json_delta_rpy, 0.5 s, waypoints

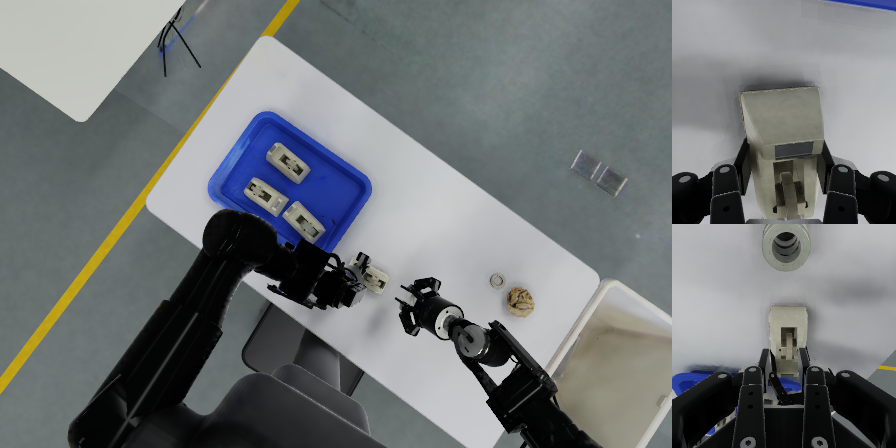R 282 -64 128, -6 42 -91, -99 -14 0, 29. L 260 36 35, 20 -25 -95, 98 13 17, 50. Camera 306 148 1003, 3 2 -100, 56 -83 0

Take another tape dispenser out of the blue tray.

{"right": {"position": {"x": -4.1, "y": 17.1, "z": -10.8}, "grip": 0.35}, "left": {"position": {"x": 1.0, "y": 0.6, "z": -2.0}, "rotation": {"roll": 0.0, "pitch": 0.1, "yaw": 0.7}, "grip": 0.10}}
